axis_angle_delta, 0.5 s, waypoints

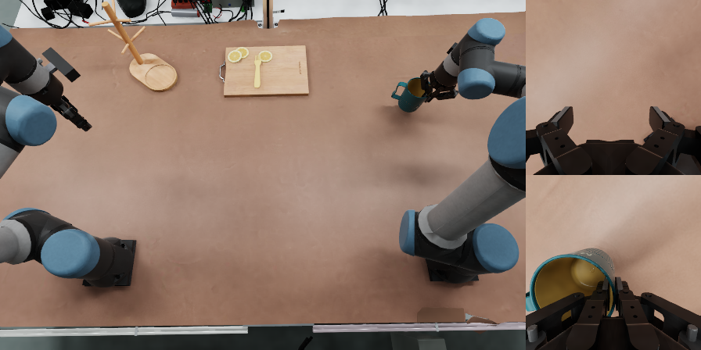R 516 -517 123, 4 6 -100, -66 -75 -7, 6. L 333 520 331, 3 -2 -100, -68 -73 0, 85. Camera -112 21 1023, 37 2 -93, -1 -100 -3

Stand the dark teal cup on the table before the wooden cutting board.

right position: -4.6 19.4 1.4; rotation: -0.53 -0.83 0.19 0.2; gripper: 0.0
left position: 0.0 0.0 0.0
